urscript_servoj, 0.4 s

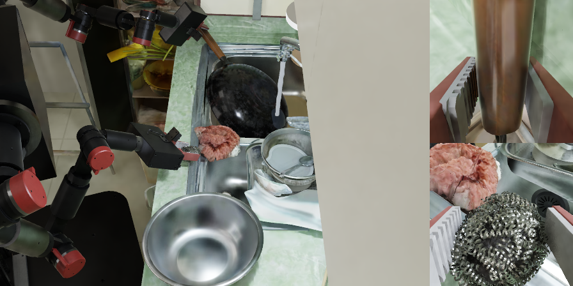R joints 110 -106 -111 -122 -17 91 -5, 409 -133 62, 81 13 -57, 24 -96 13, 47. L joints -127 -69 147 -97 11 95 32, 613 419 33, 68 42 -60, -67 3 -74, 24. Camera 182 -1050 1076, 21 66 -72, 95 -31 0
servoj([1.9130, -1.8526, -1.9453, -2.1343, -0.3019, 1.5851, -0.0912]) # right
rq_move(85) # right
servoj([-2.2209, -1.2064, 2.5601, -1.6992, 0.1894, 1.6624, 0.5624]) # left
rq_move(166) # left

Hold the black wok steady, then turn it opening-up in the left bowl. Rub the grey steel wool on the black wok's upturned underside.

servoj([2.1943, -2.0283, -1.8184, -1.7576, -0.2844, 1.5511, -0.0623]) # right
rq_move(139) # right
rq_move(255) # left
